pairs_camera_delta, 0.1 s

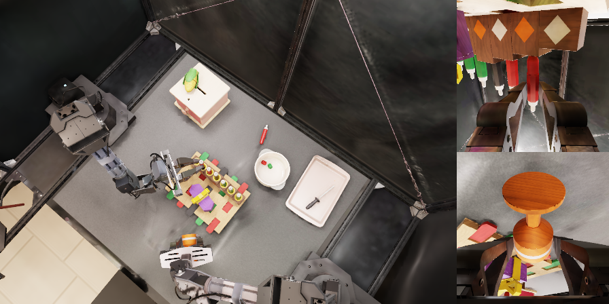R -124 274 1027, -5 -22 97, -99 12 -2, 45. L -93 40 1047, 94 -32 10, -33 -90 27, 13. Camera 1107, -1 -29 -96

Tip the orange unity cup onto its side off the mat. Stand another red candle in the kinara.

R: position x=+0 y=+1 z=+6 rotation rx=+0.0 ry=-0.4 rz=-0.2 grip=-45 | L: position x=+0 y=+0 z=+1 grip=-13
